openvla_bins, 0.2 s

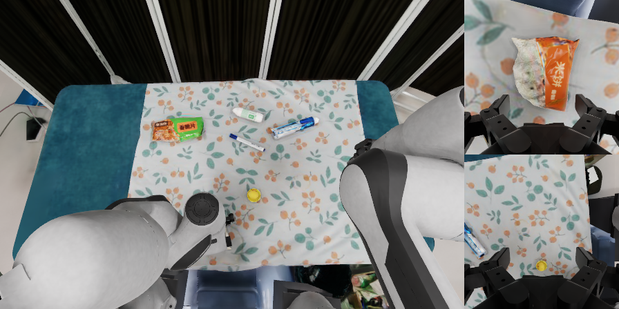R 276 65 573, -1 36 93, -15 92 -35, 85. L -61 234 814, 0 38 93, -98 20 -8, 85. Camera 881, 0 -37 -93

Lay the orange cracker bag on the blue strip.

128 128 128 128 128 128 255 128 131 134 127 128 127 255
